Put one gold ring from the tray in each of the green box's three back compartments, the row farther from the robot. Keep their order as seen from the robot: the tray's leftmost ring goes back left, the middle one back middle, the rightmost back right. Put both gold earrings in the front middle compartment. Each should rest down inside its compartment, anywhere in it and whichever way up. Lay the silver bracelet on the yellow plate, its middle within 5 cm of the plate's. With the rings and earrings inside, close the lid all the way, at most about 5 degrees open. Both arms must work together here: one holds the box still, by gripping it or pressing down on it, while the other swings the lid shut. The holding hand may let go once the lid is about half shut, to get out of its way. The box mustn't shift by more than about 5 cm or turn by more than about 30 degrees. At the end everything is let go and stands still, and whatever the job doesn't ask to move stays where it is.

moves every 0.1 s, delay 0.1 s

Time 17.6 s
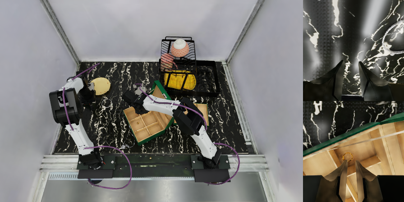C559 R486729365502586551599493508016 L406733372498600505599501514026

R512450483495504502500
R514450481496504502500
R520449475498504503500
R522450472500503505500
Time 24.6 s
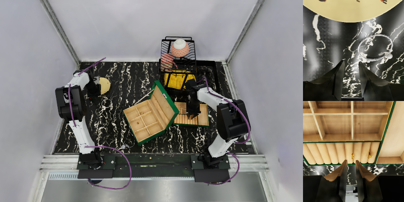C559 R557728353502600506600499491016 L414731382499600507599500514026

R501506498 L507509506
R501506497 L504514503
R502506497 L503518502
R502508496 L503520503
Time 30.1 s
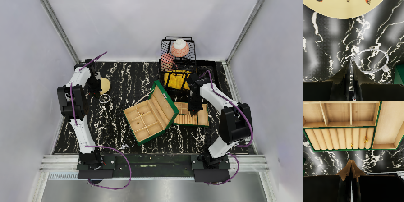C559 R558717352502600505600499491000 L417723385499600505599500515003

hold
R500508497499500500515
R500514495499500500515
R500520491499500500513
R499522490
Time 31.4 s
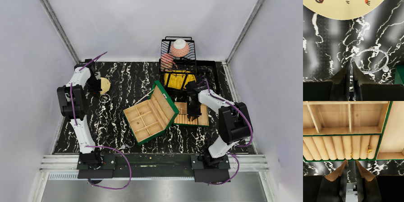C559 R558727349501600506600499490015 L417723385499600506599500515003

R499514497
R499515497
R499516496
R499515496
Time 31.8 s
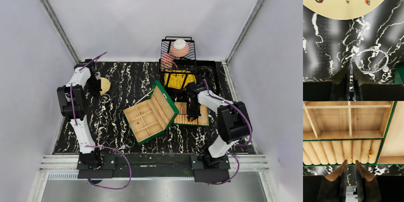C559 R558730350501600506600499490015 L417723385499600506599500515003

R499512496
R499511496
R499511497499499500495
R499511496499499500495
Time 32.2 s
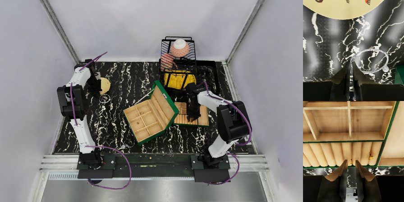C559 R558731349501600506600499490014 L417723385499600506599500515003

R499511496498499500492
R498511497498499501494
R497510497499499501495
R498511496
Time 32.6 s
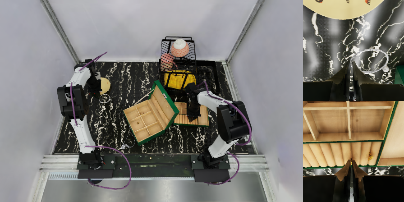C559 R558731350502600506599499490003 L417723385499600506599500515003

R498510496
R498510496
R498505496
R498499496
R498492496
R498486496
R498477496
R498467496
R498456499
R498449500
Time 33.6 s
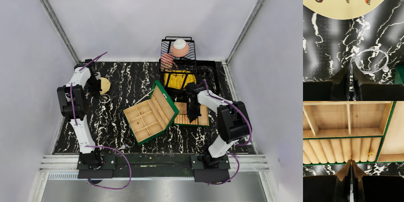C559 R558728349503600504600498490003 L417723385499600506599500515003

R498459499
R499472495
R500484493
R500487494
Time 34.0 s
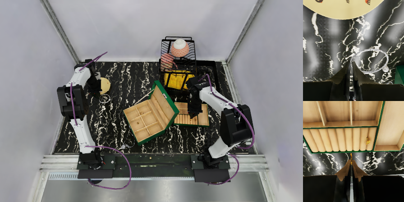C559 R558720350502600506600499490003 L417723385499600506599500515003

R499487497
R498488499
R498489500
R498491501
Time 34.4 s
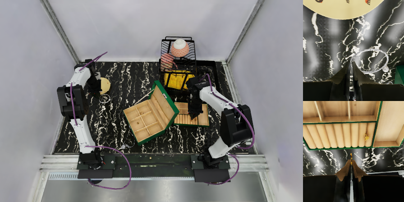C559 R558719348503600504600498490003 L417723385499600506599500515003

R498494500
R499498500
hold
hold
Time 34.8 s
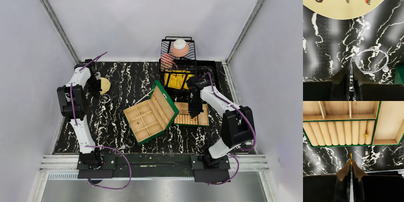C559 R558717349502600505600498491003 L417723385499600506599500515003

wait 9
R498490494501499500500
R497478487503498500500
R495470475506497501500
R494464466509496501500
R495466459509497501500
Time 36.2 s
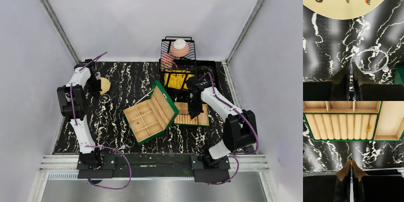C559 R556711346500599510600500494003 L417723385499600506599500515003

R495474454506497499500
R497482451503498496500
R497486453502499495500
R491488459503500494500 L499497502500495500500
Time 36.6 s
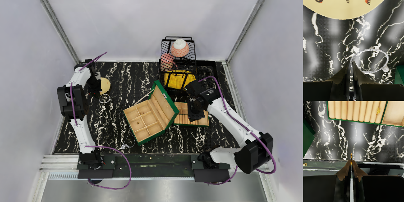C559 R550699335494597523600506503003 L417723385499600506599500515003

R485489465504502493500 L498495503500490500500
R480490472504502493500 L498493504500485500500
R473490484505504494500 L495494508500481500500
R469491495506506494500 L492496513500479500500
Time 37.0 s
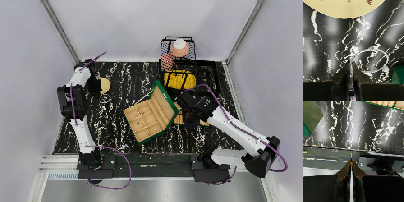C559 R543695323494596526599503511003 L418723385499600505598500520003

R466494501506507494500 L490499516500478500500
R464499506506507493500 L489503516499478501500
R464501510506506494500 L489503516499478501500
R464503513506505494500 L488502517500479501500
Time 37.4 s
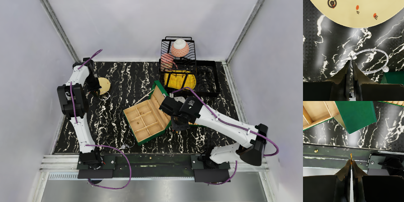C559 R531693321497596528599499511003 L416724389499600505594500535003

R466509518505504494500 L486502519500478501500
R467512523505504494500 L485503521500478501500
R469515526505503494500 L484504521500478501500
R470518530504502494500 L484505520499478501500
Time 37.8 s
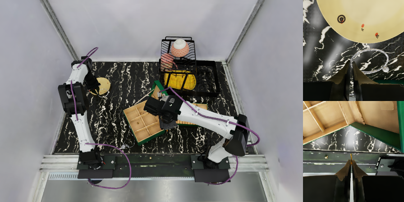C559 R517696325504596529599493509003 L413726395497600505585500553003

R472521532504502495500 L485505519499478501500
R475523534503502495500 L485503519499478501500
R478525536503501494500 L486503516499478501500
R480525540503501494500 L488503513498478501500
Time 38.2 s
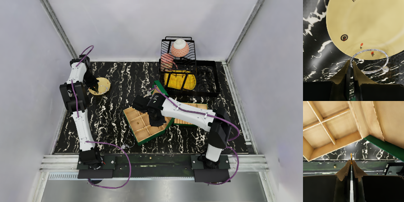C559 R507703332508596528599489508003 L409728402497600504574499567003

R482525540503500494500 L489503511498478501500
R483526539502499493500 L491503507498478501500
R483527538502499493500 L493504502498478501500
R484527537502499493500 L494504499498478501500
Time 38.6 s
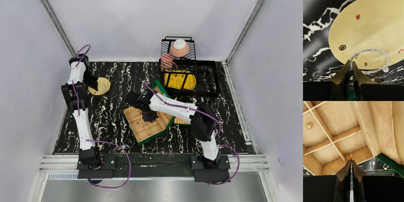C559 R499711342512595527599485507003 L407730406496600503562500579003

R490533531502499492500 L494508499499478501500
R496537526502498492500 L494513498499478501500
R502536520503498493500 L494516498499482502500
R504533517504498495500 L493511503501487502500
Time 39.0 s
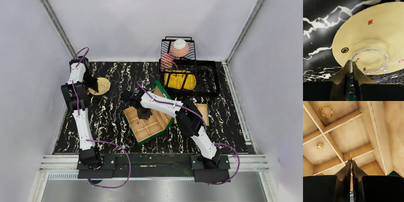C559 R493721349516595526598481509003 L407734404497600499547503588003

R505524515505499497500 L492502506503492503519
R509522512504500496500 L493500504502495503519
R512518509502500495513 L493498501501496503516
R514514507502500494513 L493496499500496503500
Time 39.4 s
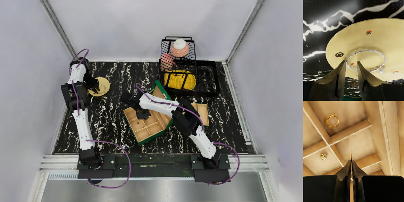C559 R491726351514595528598482509003 L407736406497600501542501591020

R514510505501500494511 L497484493500498503500
R515507503501500494500 L502472487500499503500
R514498501501500494500 L511471476500502503500
R514489500501501494500 L519471468501505503500
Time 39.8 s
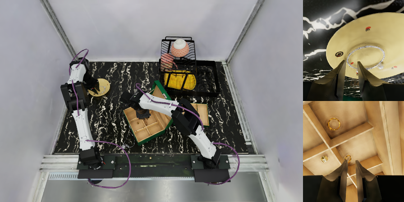C559 R491727352514595529598483509015 L408735404497600499542502591021

R514481498500501495500 L524473465503507503500
R512481499501501495500 L520477482505506504500
R513473496501501497500 L521481488507507504500
R515467491502502498500 L520485486507508504500
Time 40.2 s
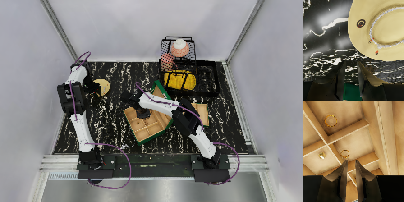C559 R492724351516595528598481509015 L414729392496600497546505589021

R517459487502502499500 L524488473505509503500
R514461489503502500500 L518485482505507503500
R517461483503502501500 L519481487507507503500
R521465478502502501500 L520483486507508503500
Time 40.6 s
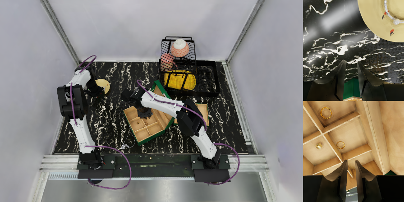C559 R494717349515595528598482509015 L421728383496600498551504586021

R526466472502503500500 L525487474504509503500
R525475476 L520487480504507503500
R527478474501503499500 L520486483505507503505
R530483472501503499500 L520487481505506503505
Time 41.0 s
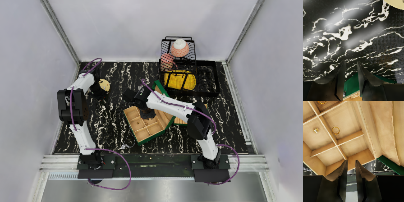C559 R498707343512595530599485507015 L429725376495600499558504581022

R535483466501503498500 L525488473504507503500
R527484474 L520488480504505502500
R528482476501502500500 L521487482505504502500
R532485476501503499500 L521489480504503502500
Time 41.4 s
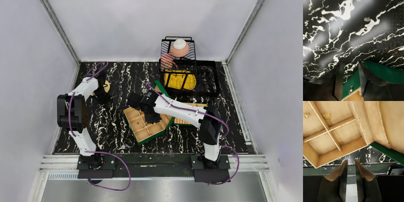C559 R503701335510595530599487507015 L436723367494600501565503576026

R540486471500504498500 L527490472503503502500
R532488476500503499500 L522490479503502501500
R535488479500503500500 L521489480504502501500
R540491482499503499500 L521490477503501502500
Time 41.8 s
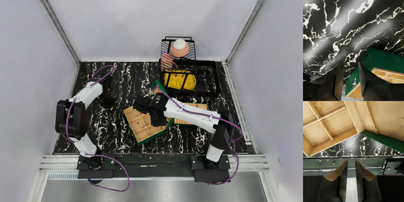C559 R511696328508595531599490505015 L443721360494600503570502572026

R548493479498503498500 L526491469502502502500
R538494484498503498500 L522491476502502502500
R540495488497504499500 L520491475501501502500
R544499491496504498500 L519492473500501502500
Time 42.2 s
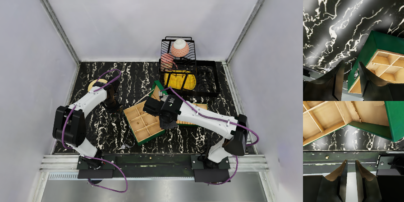C559 R520692323505595532600493505015 L451719352495600506574500568026

R553502492495504498500 L524493465500502503500
R543501492496502497500 L519493472
R542503496495500498500 L518492472501501502500
R542510500494500497500 L517494472500500502500
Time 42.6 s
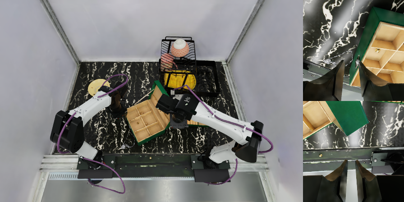C559 R531689323503595530600497499015 L459718344495600506578500563026

R550515503492500497500 L522495465500502503500
R538512501494499498500 L517495472
R530514506495497499500 L517496473500501503500
R526521512494496499500 L517497472501500503500
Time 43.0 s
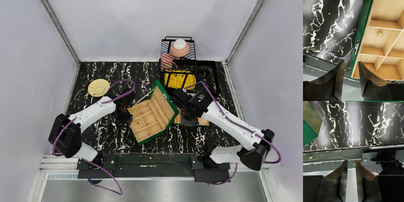C559 R543691325505597525600496495015 L467716335495600507581500558026

R531529518493498499500 L522498466501502503500
R524523515495498499500 L516498473501502502500
R518524516496496500505 L515498475501501502505
R515526520496495501505 L516499474501501503505
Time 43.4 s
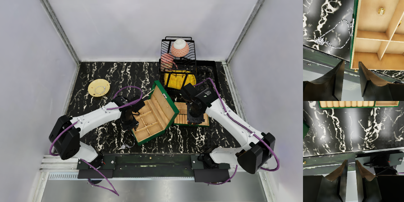C559 R551696330506598520600496492016 L475716327496600508585500552026

R519534525494496501500 L522500468501503503500
R516529520494497500500 L517500474501502503500
R514529520495496500500 L517501477501501503500
R514529521495496501500 L520502477501501503500
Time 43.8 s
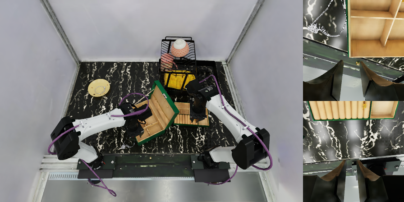C559 R556702337505599516600496492020 L481717318496600508589499546030

R519534525494497501500 L526503472502503503500
R517529518495498500500 L522500479502503502500
R514530517495497501500 L524499482503502500500
R513530516496497501500 L526499483503502500500
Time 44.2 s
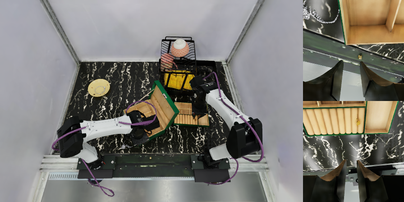C559 R561709345505599512600496491020 L487719308494600508592503540030

R514534517495498501500 L529501480503504500500
R515532515495500501500 L527501480503504500500
R510529509496499501500 L521505488503503499500
R506526504497499501500 L516507495503503499500
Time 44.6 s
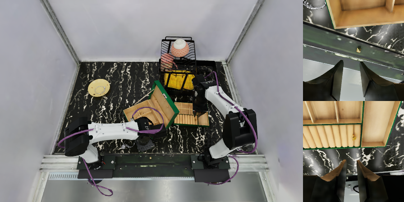C559 R564716351504600509600497491020 L492721301492599508594505534030

R504525500497499501500 L515509498503503498500
R504523498497499501500 L513510499503503499500
R504521497497500501500 L511509498503503499500
R504519497497500501500 L508509498503504500500
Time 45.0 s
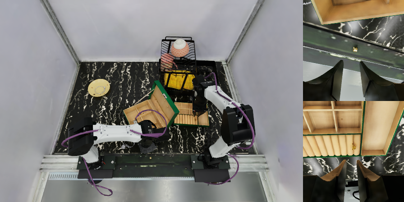C559 R565720353503600509600498492020 L496724299494599509595503531030

R504519495496500501500 L506509499503504500500
R504520494496500501500 L505510499503504501500
R504519494496500501500 L503511499503504501500
R504516493496500501500 L501509499503504502500
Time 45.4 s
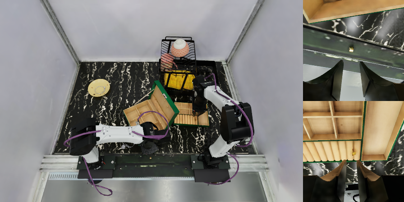C559 R565723355502600508600498491020 L498725299496599509596502529030

R503513493497499501500 L499507500503503502500
R503511491497499500500 L499504501503503502500
R503510491496499500500 L499504501503502502500
R503509490496500500500 L498504501502502502500
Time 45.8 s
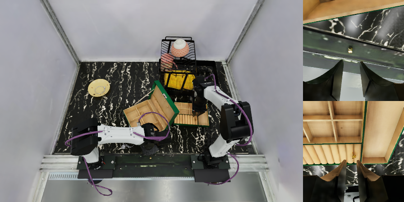C559 R565725355502600509600499491020 L499726298496599510596501528030

R503509490496500500500 L498503501502502502500
R503508491496500500500 L498503501502502502500
R503506494 L498502501
R501503498
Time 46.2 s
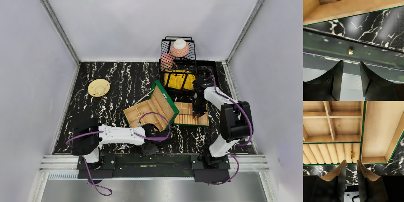C559 R566726353502600506600499491020 L498727298495599511597502526030

hold
hold
hold
hold
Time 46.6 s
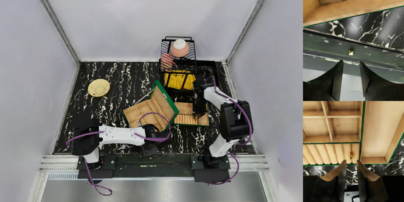C559 R566727353502600505600499491020 L498728298494599512597502525030

R500501499 L501508496
R500502499 L503516493
R500504498 L503519494
R500504498 L505518496
R500504499 L506513500500498498500
R500504499 L507510500500497497500
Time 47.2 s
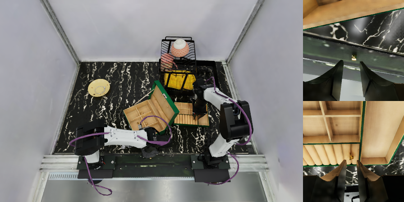C559 R566728352502600504600498491020 L497733297492599512597505523030

R500504501 L506509500500497497500
R499506501 L505508500500497498500
R499507501 L504507500500497498500
R499508501 L504507500500497498500
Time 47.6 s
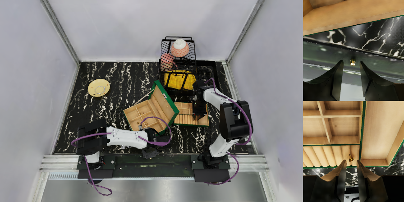C559 R566730351502600504600499491020 L498736297493599512597504523030

R500508501 L504506500500497498500
R500507502 L504506500500497498500
R499506502 L504504500500497498500
R499506502 L503503500500497499500
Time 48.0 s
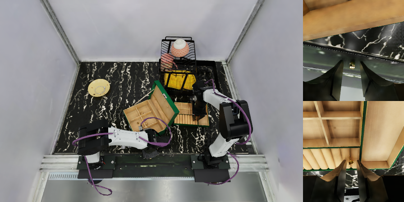C559 R567731351502600504600498492020 L498737297493599512597504523030

R499506502501500500494 L503503500500497499494
R499506502501500500494 L503503500500497498494
R500506502501500500490 L503503500500497499489
R500506502501500500492 L501503499500497499489
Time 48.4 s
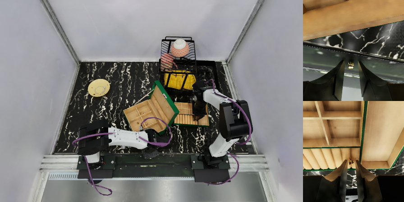C559 R567731351502600504600499492014 L499737297494599512597503523024

R499506502501500500493 L500503499499498500489
R499505502501500500495 L498503499499498501491
R500505502501500499495 L496503499499499502492
R500505502501501499495 L496503498499500502494
